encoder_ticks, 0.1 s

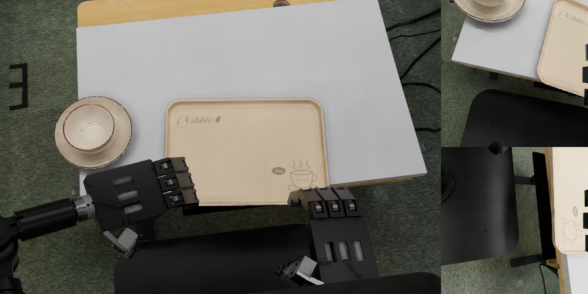R joints 76 -86 -143 -62 79 -79 -53, 154 -137 132, -9 23 -97, -75 62 22, 114, tips -111 -40 144, -161 -173 131, -136 -195 131, -110 -215 123. L joints -63 -99 -124 106 -72 -85 -67, 241 154 140, -1 30 -96, 80 -57 -18, 114, tips -112 41 144, -161 174 130, -135 196 130, -110 216 121. Camera -4 31 1157, 36 -4 -93, -12 -99 0
2916,1073,417,1346,2950,1152,1448,114,-111,-40,144,-161,-173,131,-136,-195,131,-110,-215,123,1333,921,637,3253,1228,1082,1290,114,-112,41,144,-161,174,130,-135,196,130,-110,216,121

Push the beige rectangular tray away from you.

2930,1069,424,1372,2979,1215,1408,114,-112,-40,144,-161,-173,131,-136,-195,131,-109,-214,123,1391,917,682,3189,1193,1164,1314,114,-112,41,144,-161,174,130,-135,196,130,-110,216,121
